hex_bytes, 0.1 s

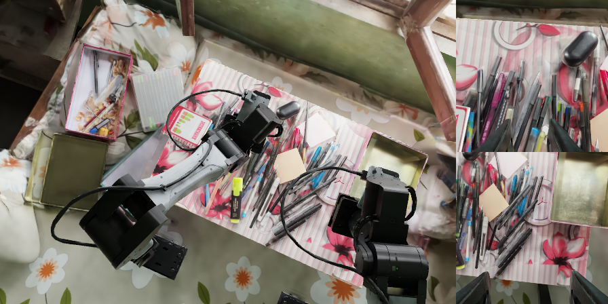R 248 802 52, 11 92 38, 96 1 -29, 58. L 50 963 267, 18 83 53, 94 1 -34, 27. Camera 1126, 0 98 20, 100 0 0

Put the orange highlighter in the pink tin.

7B96FF89C7FC7F87FB9C87C26CF7CE800800800B6C
